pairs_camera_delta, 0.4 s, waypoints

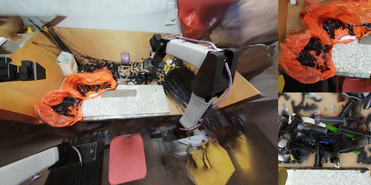R 99 -188 603, -11 15 98, 99 -2 11, 94. L -408 -56 283, -15 8 98, 98 -12 16, 94. Camera 550, 8 -52 -85

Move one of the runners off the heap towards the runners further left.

R: position x=-9 y=-9 z=+8 rotation rx=+1.1 ry=+1.0 rz=+0.7
